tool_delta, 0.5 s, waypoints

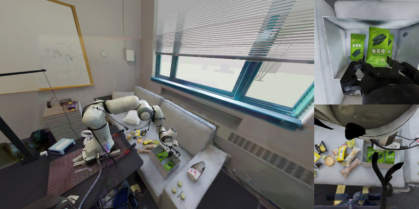R 163 979 685, -15 98 -11, -61 0 79, 74. Camera 1075, 3 45 89, 100 -6 0

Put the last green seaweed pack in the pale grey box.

R478496553501498499499
